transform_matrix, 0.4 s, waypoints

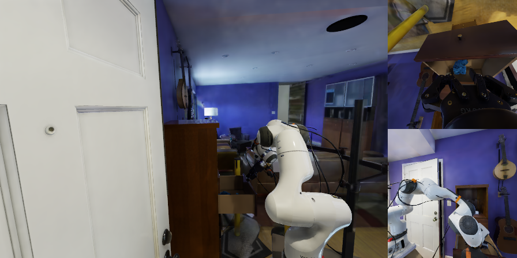R 647 261 -478, -1 62 -79, -99 -14 -10, 51. Camera -611 124 108, 89 43 -14, 43 -90 -4
matrix: 0.168 -0.986 -0.011 0.647 -0.773 -0.139 0.619 0.261 -0.611 -0.096 -0.786 -0.478; gripper: 0.051

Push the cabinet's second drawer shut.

matrix: 0.383 -0.914 -0.134 0.678 -0.645 -0.368 0.669 0.198 -0.661 -0.170 -0.731 -0.532; gripper: 0.050
